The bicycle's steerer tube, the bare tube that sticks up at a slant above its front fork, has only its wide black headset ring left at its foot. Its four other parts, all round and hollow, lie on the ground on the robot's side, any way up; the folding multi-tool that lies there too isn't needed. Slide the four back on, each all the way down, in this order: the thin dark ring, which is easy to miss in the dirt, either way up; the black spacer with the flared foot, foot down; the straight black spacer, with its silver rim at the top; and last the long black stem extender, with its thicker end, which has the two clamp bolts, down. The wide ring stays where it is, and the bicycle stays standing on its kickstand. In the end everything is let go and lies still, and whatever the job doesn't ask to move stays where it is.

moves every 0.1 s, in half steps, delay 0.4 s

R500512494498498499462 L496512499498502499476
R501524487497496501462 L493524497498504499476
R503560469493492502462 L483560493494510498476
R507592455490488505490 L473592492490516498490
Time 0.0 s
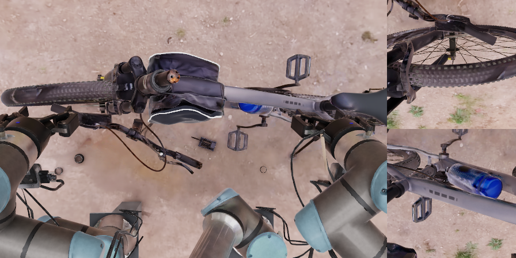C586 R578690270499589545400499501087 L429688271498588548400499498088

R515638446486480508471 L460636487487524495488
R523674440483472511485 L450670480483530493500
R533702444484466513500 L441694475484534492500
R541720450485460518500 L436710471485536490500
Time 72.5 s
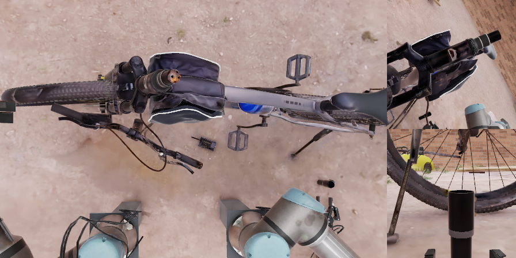C586 R670887194508515599600500492054 L414682268593537498531418452055

R501508546
R500504528
R500502517500500500460
R498500510500500500460
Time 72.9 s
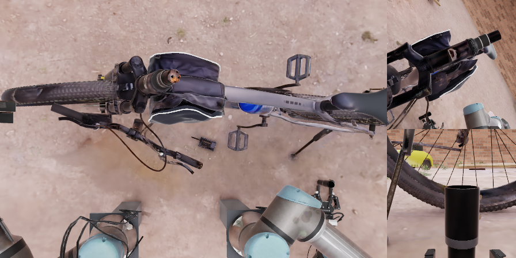C586 R672890205508517598600499492054 L414682268593537498531418452055

R500500506500500500460
hold
R499500502500500500460
R500500500500500500469
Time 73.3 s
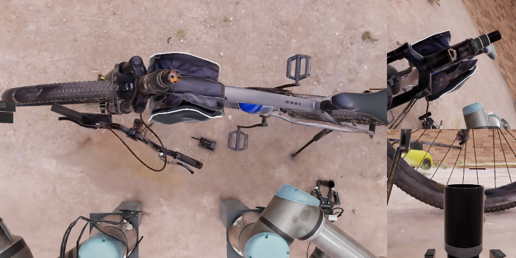C586 R672891209508517598600499492054 L414682268593537498531418452055

R498500499500500500471
R498500499500500500471
R499500497500500500471
hold
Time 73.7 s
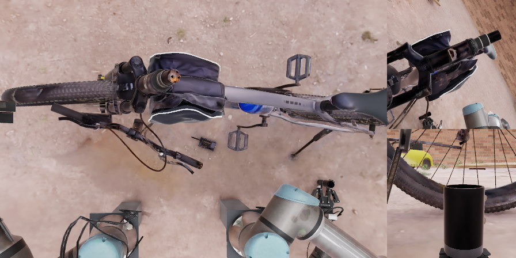C586 R672891210508517598600499492029 L414682268593537498531418452055

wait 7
R502486501
R502474501
R499434504498496499490
R495398507497494497490
R476356527489480489490
R456326547481466482490
R436306565474454473490
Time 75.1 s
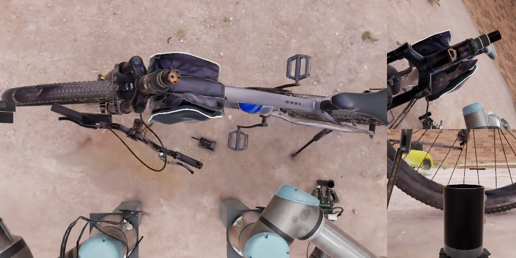C586 R672889210508517598600499492029 L414682268593537498531418452055

R421296576470444467490
R412292584467440463490
R406290586466440461490
R401290588465440458490
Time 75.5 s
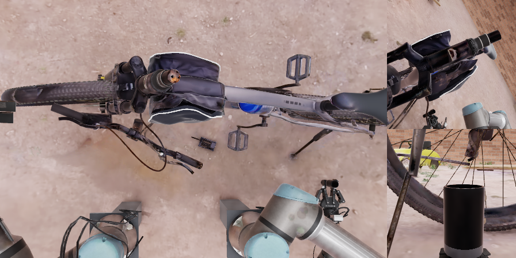C586 R670874212502520598600496499029 L414682268593537498531418452055

R399292587464440456490
R397294588464442454490
R395298588463444451490
R391300586464446449490
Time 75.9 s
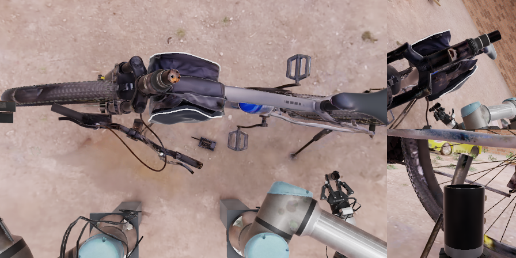C586 R659846223481536591595481527029 L414682268593537498531418452055

R389304587465448448490
R387306585464450443490
R386310584465452441490
R384312583469454436490
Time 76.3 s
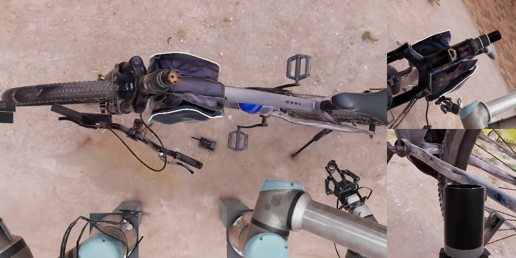C586 R649824232470551580582472549029 L414682268593537498531418452055

R382314583470456433490
R376314580476458430490
R373316579479460427490
R367316577485462423490
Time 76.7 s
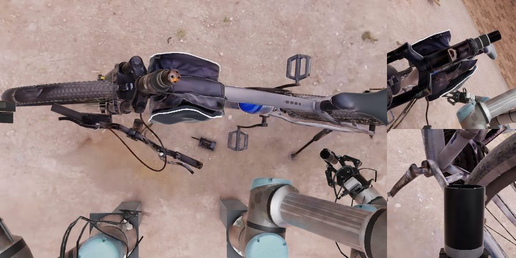C586 R636801242468570564562464570029 L414682268593537498531418452055

R363316575490462421490
R360314572497464419490
R356312571503464420490
R354310565514466420490
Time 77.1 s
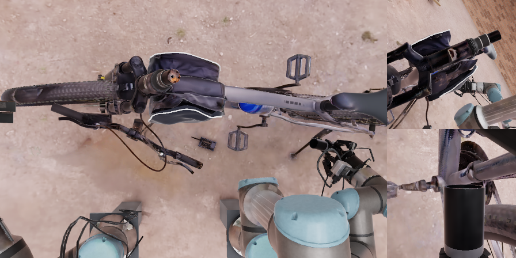C586 R622778252480584551537458583029 L414682268593537498531418452055

R351310562521464420490
R348310559530464424490
R344310557536462424490
R343308555545462429490
